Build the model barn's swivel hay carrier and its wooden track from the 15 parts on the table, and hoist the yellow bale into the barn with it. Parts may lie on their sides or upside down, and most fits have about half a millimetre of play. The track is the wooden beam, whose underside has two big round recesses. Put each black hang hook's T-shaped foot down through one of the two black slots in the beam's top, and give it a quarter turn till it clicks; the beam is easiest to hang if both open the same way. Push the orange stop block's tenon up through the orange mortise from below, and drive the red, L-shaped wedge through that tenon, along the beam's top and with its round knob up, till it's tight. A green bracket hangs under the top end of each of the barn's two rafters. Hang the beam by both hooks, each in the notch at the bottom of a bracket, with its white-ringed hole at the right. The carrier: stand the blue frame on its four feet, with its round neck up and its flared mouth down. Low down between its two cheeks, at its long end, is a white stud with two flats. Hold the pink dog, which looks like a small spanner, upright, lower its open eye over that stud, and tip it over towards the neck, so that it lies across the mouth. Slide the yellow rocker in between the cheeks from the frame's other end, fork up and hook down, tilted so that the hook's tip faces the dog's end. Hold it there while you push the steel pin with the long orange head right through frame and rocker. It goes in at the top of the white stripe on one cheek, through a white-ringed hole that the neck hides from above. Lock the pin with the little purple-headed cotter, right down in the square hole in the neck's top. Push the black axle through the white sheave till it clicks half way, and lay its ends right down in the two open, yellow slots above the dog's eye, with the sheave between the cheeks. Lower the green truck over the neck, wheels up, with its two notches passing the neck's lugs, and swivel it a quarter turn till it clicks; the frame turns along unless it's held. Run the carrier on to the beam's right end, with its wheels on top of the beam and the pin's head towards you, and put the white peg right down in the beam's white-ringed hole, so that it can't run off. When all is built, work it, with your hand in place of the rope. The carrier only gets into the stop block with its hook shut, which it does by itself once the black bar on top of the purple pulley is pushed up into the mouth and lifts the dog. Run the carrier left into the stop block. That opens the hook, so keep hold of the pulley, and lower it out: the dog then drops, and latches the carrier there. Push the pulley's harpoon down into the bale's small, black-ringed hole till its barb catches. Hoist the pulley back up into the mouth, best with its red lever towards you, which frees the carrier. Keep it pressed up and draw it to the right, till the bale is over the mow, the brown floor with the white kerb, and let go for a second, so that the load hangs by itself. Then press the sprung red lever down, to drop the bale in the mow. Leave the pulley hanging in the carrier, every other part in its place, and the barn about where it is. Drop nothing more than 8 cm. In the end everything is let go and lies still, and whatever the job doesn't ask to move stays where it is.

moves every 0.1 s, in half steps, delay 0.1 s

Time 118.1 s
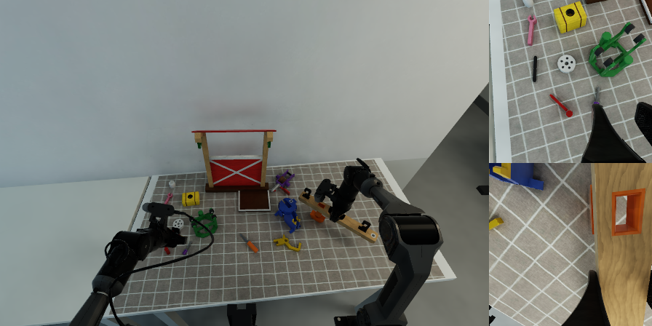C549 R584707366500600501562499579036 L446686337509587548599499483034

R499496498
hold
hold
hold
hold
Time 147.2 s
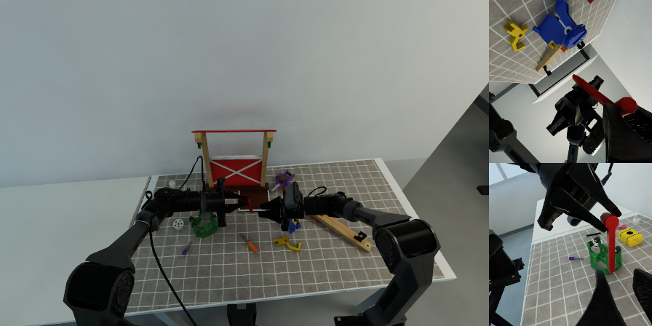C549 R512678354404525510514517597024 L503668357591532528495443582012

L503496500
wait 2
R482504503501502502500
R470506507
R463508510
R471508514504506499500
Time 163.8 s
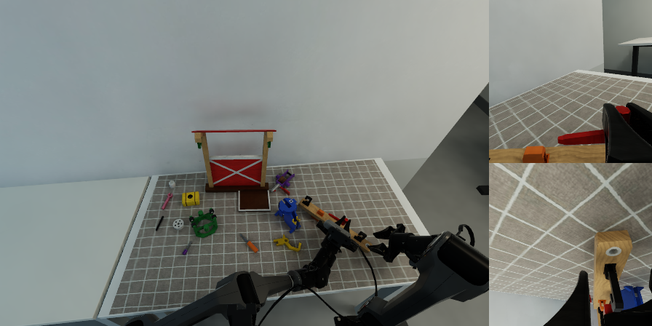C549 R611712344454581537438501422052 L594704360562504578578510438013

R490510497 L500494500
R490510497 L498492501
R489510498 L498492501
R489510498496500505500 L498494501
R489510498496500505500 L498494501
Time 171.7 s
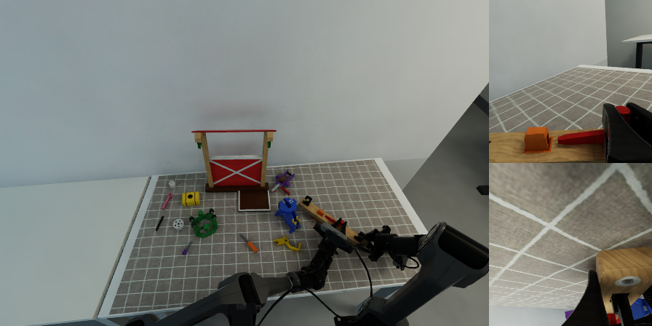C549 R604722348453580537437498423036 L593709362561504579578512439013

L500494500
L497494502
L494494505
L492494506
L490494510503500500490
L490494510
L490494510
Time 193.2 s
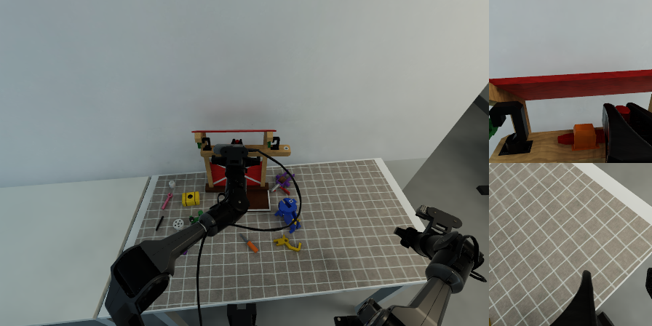C549 R626679327528585544582502443046 L496640395503504600600500497013

R493496500 L481498494
R493496500 L481498494
R493496500 L481500494
R493496500 L476502495
R493494500 L475506496
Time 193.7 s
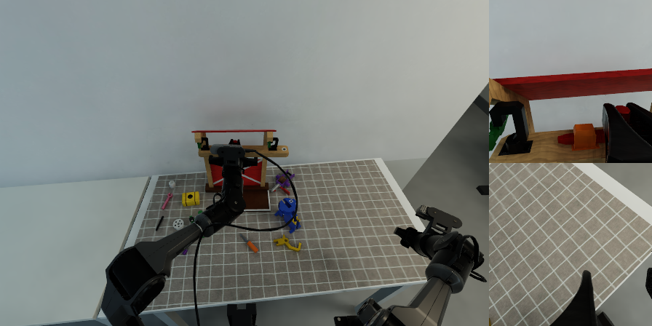C549 R626679327528585544582502443046 L495640394505505600600500495013

R493496500 L475508496
R494496499 L480514497
R494494499 L484520499
R493496500 L486518498
R493494500 L486522498
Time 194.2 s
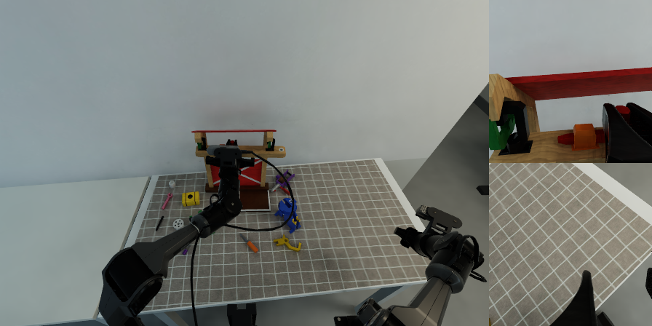C549 R626679327528585544582502443046 L493640394505503600600501495013

R493496500 L489526498496496498490
R493496500 L490530497496496498490
R493496500 L490534497496496498490
R493494500 L493538498495496496490
R494494499 L493542498495496496490
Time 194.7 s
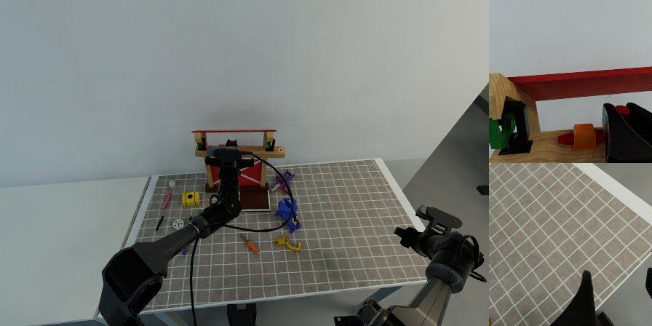C549 R626679327528585544582502443046 L493640394505501600600502495013

R494496499 L494542499493496498490
R493496500 L493542500493496498490
R493494500 L493540500493496498490
R493494500 L494538502492496499490
R493496500 L496534501493496500490
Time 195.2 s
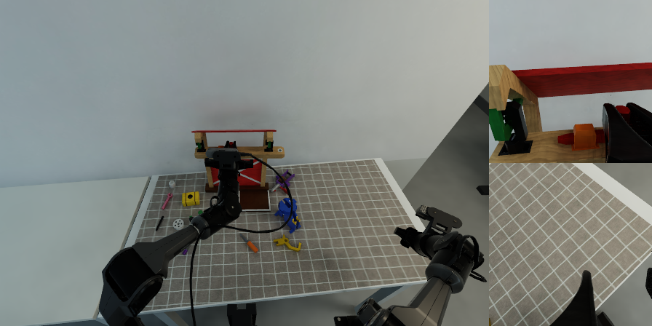C549 R626679327528585544582502443046 L492641394504501600600500496013

R493496500 L496528501494498499490
R493494500 L497522500
R494494499 L497522500
R494494499 L497522500
R493496500 L497522500
R493496500 L497522500
R493494500 L497520500
R494494499 L497518500
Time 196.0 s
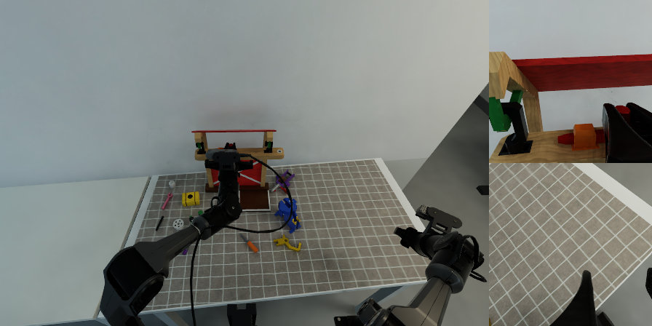C549 R626679327528585544582502443046 L491643394504502600600499497013

R493496500 L498516501
R493496500 L500514500
R493494500 L500514500
R493494500 L500514500
R493494500 L498514501
R493496500 L498514501
R494496499 L500514500
R494494499 L500514500
R493494500 L500514500
R493494500 L500514500
R493496500 L498514501
R493496500 L500514500
R471500519497482502500 L501514502496500501518
R449504538493470508500 L501516502496500501518
R421508558488452511500 L498514477496498501514
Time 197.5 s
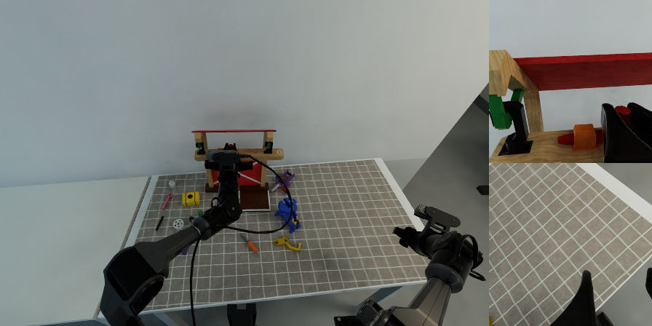C549 R624679329526586545584502446046 L491643394503502600600499497022

R405512570484444512500 L496512454
R392516572481438511500 L496512438
R385516570480436507500 L497508435
R377520566481434504500 L498508457
R373520564483434500500 L499510478
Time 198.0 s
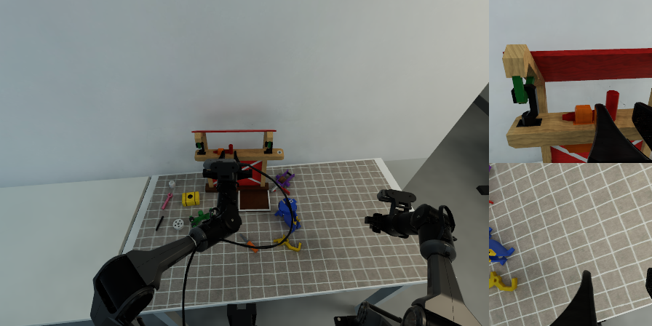C549 R604683343502592540598506483046 L490644385502502600600498498029

R367526556484436499500 L501510492
R364530551488438497500 L502512496496500505500
R362538542489442496500 L502512496496500505500
R362540539492444493500 L502510496
R369546535497450492495 L503512498
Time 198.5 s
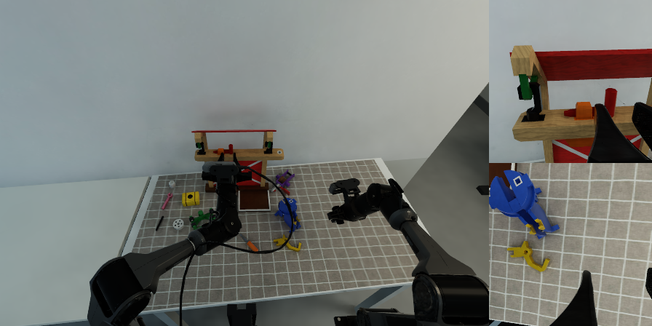C549 R577690354488596527597505525046 L490643383501502600600498499029

R373550529500454493495 L503512498
R391552524501462494500 L503512498
R407552522502470496500 L503512498
R433548517503478498500 L503512498
R452546513503484498500 L503512498
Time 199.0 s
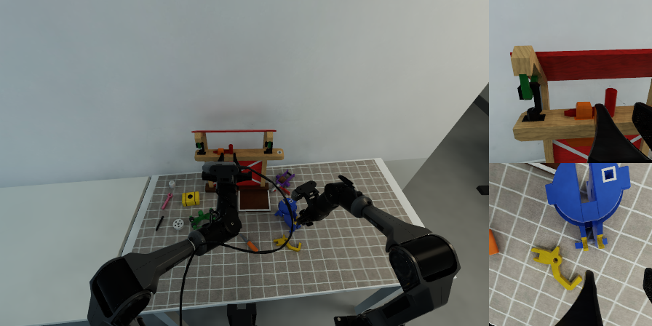C549 R555702359485597520586503550042 L490643383501502600600499499029

R473528507503490498500 L503510498
R485512503502492499500 L504506499
R494502499 L503504500
R496500498
R496498498
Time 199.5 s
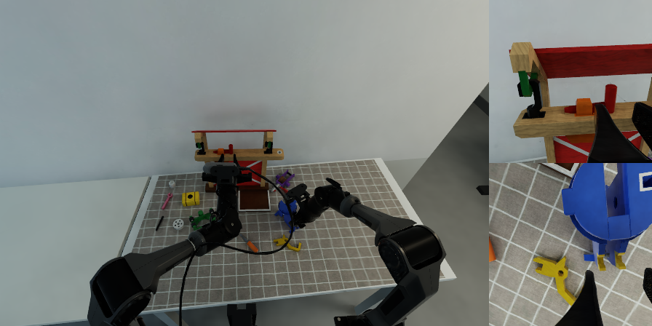C549 R551707360485597520584501554042 L490644383501503600600500499029

R496498498
R496498498
R496498498
R496498498
R496498498
R497498500
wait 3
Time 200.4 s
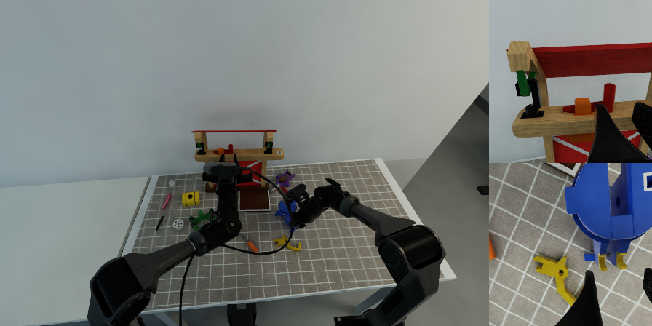C549 R551707360485597520583501555042 L490645383502503600600500498029

R494514505
R492528509
R490536510501502502500
R492528509
R494526505
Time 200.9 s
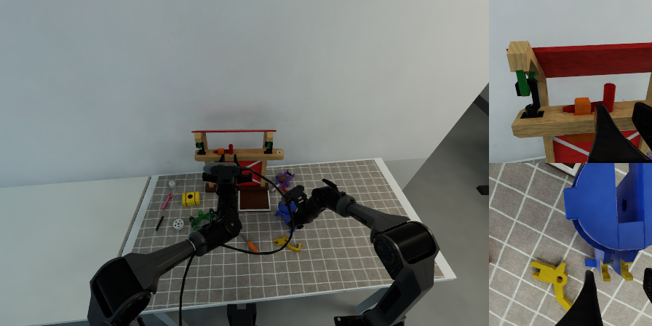C549 R550711362485597520583501556042 L490645383502503600600500498029

R494524502
R496524501
R496522501
R496520501
R496520501
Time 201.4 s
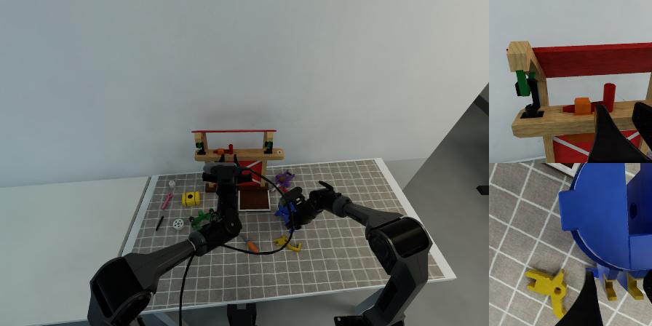C549 R549715363485597521583501555042 L490645383502503600600500498029

R497518500
R499514498
R499508496
R499506496498500501460
R499506496498500501460
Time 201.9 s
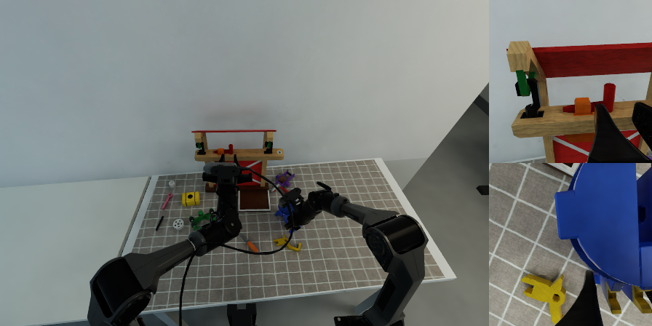C549 R548717364485597521583501556034 L490645383502503600600500498029

R499504496498500501474
R501504494498502501477
R501504494498502501477
R501504494498502501477
R501504494
R502504496
R501504494
R501504494
R502504496
R501504494
R501504494
R501504494
R502504496
R501504494
R502504496
R502504496
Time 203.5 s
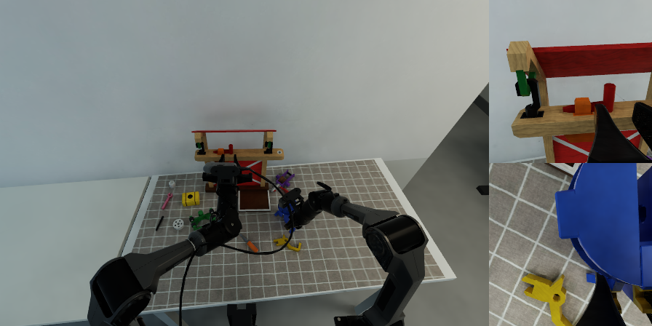C549 R548717363485597521583501556025 L490645383502503600600500498029

R502504496
R501504494
R502504496
R500504497
R500504497
R502504496
R502504496
R500504497
R500504497
R500504497
R499504496
R502504496
R502504496
R500476497
R502450499502502499490
R499426496502496499490
R493402500504490499490
R478398491506470498490
R465404476505452496490
R460424462504436495490
